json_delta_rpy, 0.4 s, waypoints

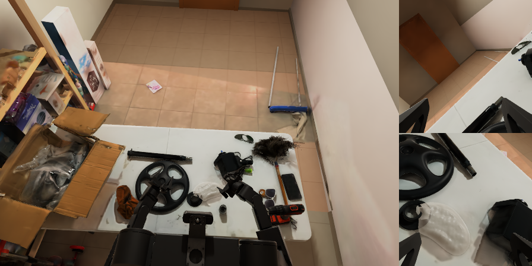R 423 -124 231, 57 59 -58, 79 -58 19, 92. L 430 189 269, 89 -45 4, -35 -74 -57, 75. Camera -103 -7 1474, 56 2 -83, 6 -100 1

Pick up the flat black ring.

{"right": {"position": {"x": -4.2, "y": 35.2, "z": -29.8}, "rotation": {"roll": -4.1, "pitch": 4.0, "yaw": 16.3}, "grip": 0.84}, "left": {"position": {"x": 0.9, "y": -1.8, "z": -16.2}, "rotation": {"roll": 10.1, "pitch": -7.9, "yaw": -9.6}, "grip": 0.68}}
